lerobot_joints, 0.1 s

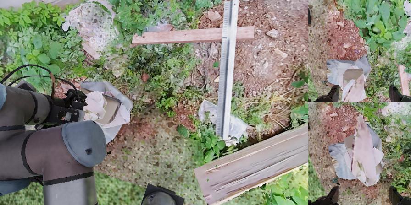R joints 121 -96 104 -96 -88 146, 297 -33 383, -6 0 -100, 91 -40 -5, 87. L joints 64 -116 117 -104 -108 62, 342 264 437, 5 -39 -92, 100 0 5, 87. Camera 405 -364 955, 1 18 -98, 33 -93 -17
{"right_j1.pos": 121.3, "right_j2.pos": -95.8, "right_j3.pos": 103.8, "right_j4.pos": -96.0, "right_j5.pos": -88.1, "right_j6.pos": 145.7, "right_grip.pos": 100, "left_j1.pos": 63.7, "left_j2.pos": -116.2, "left_j3.pos": 117.0, "left_j4.pos": -104.1, "left_j5.pos": -108.5, "left_j6.pos": 62.3, "left_grip.pos": 99}

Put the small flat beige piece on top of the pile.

{"right_j1.pos": 121.4, "right_j2.pos": -95.5, "right_j3.pos": 103.9, "right_j4.pos": -96.2, "right_j5.pos": -88.1, "right_j6.pos": 145.9, "right_grip.pos": 100, "left_j1.pos": 63.7, "left_j2.pos": -116.2, "left_j3.pos": 117.0, "left_j4.pos": -104.1, "left_j5.pos": -108.5, "left_j6.pos": 62.3, "left_grip.pos": 100}
